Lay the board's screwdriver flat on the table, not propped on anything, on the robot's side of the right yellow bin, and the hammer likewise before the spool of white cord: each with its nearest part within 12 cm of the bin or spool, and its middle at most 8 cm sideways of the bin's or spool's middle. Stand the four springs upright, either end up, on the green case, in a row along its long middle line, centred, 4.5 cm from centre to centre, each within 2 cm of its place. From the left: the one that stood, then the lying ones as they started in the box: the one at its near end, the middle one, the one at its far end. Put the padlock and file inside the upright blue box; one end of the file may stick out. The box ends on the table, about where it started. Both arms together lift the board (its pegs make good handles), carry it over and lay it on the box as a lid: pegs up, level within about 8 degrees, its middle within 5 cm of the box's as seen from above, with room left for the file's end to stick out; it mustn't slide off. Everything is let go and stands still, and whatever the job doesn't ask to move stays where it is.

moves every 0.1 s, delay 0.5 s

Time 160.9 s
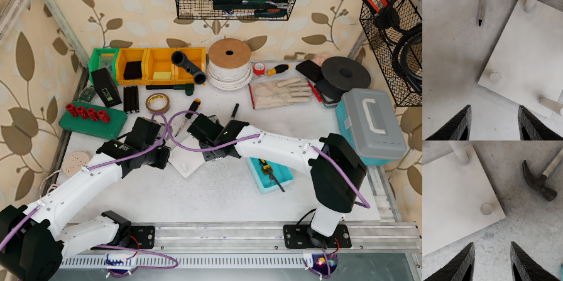C561 R495689349486589544594498534029 L453688344518587545593500464039

R499499502
R499499502
R499499502
R499499502
R499499502
R499499502
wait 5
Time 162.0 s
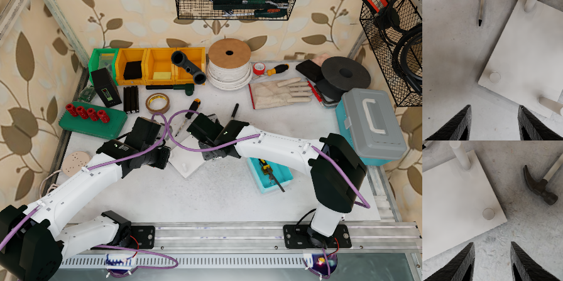C561 R495688350485588545594498533029 L453688344518587545593500464039

hold
R498510511500502501511 L505507512503501499500
R495520523501503502511 L511514523505502498500
R492530525500501502507 L512525527504502498500
R491535524498498502500 L511533526503501499500
R494528519498497502500 L508530520502501499500
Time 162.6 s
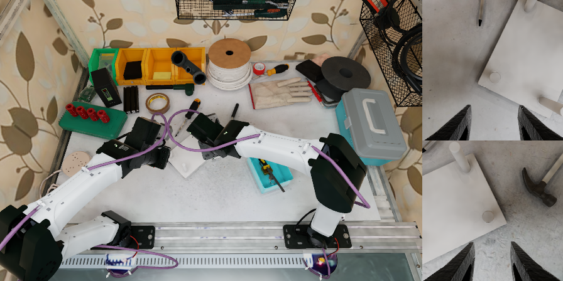C561 R494688350486588546594498533029 L453688344518587545593500464039

R495523514498496502500 L505524516501500499500
R497513507498497502500 L503514511
R499507503498497501500 L501507506501500500500
R498502498499499501500 L500503503
R496500495500500500500 L500503501
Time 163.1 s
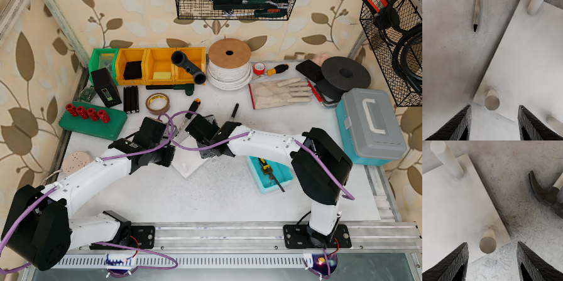C561 R493698356487588546595498531039 L456696349518587545593500463039

R496500496 L500503501
R499500497 L500503501
L500503501
L500503501
L499503501
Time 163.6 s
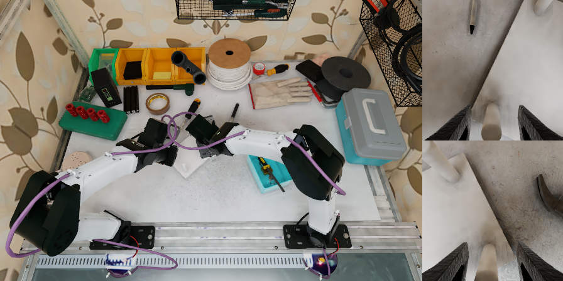C561 R492702358486588546595498532039 L457700351518587545593500463039

L499502500
hold
hold
hold
R501500500500500500492 L499501500500500500492
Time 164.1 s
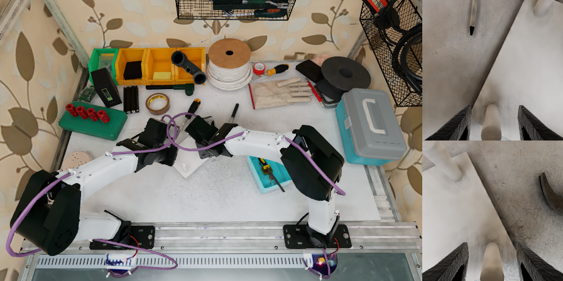C561 R491702357486588546595498531039 L457701352518587545593500463039

R501500500500500500492 L499501500500500500492
R501500500500500500484 L499501500500500500484
R501500500500500500484 L499500500500500500484
R500500500500500500484 L499500500500500500484
R500500500500500500487 L499500500500500500487
R501500500500500500489 L499500500500500500489
R500500500500500500491 L500500500500500500491
